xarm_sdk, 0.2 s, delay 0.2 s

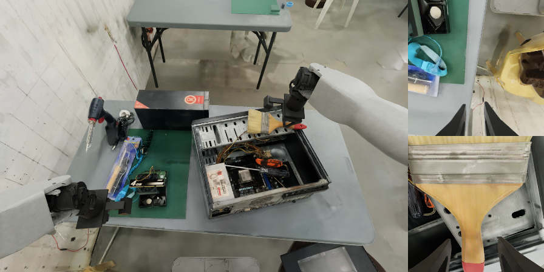R 626 -255 207, 1 0 -100, 98 -18 1, 47. L 286 369 177, 0 1 -100, -100 -7 0, 19. Base. Head 0 58. Camera 160 59 840, 53 0 -85, 0 -100 -1
right.set_servo_cartesian([626.3, -255.1, 207.3, 179.6, 0.0, 79.6])
right.set_gripper_position(448)
left.set_servo_cartesian([286.4, 368.9, 176.6, -180.0, 0.3, -86.2])
left.set_gripper_position(176)
base.move(0.0, 0.0, 0.0)
head.move(0.0, 58.0)

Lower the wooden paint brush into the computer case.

right.set_servo_cartesian([626.3, -254.7, 196.8, 179.7, -0.1, 79.6])
right.set_gripper_position(441)
left.set_gripper_position(186)
